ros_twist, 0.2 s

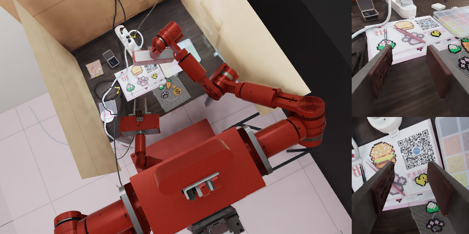R 509 -56 87, 23 11 -97, -26 -95 -17, 36. L 377 57 67, 84 -32 -43, -35 -94 1, 38. Camera 72 25 1142, 16 -7 -99, -43 -90 0

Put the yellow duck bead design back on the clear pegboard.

right_twist: {linear: {x: -0.053, y: 0.049, z: -0.055}, angular: {x: -0.07, y: 0.28, z: -0.53}}
right_gripper: {position: 0.036}
left_twist: {linear: {x: 0.000, y: 0.000, z: 0.000}, angular: {x: 0.00, y: 0.00, z: 0.00}}
left_gripper: {position: 0.038}
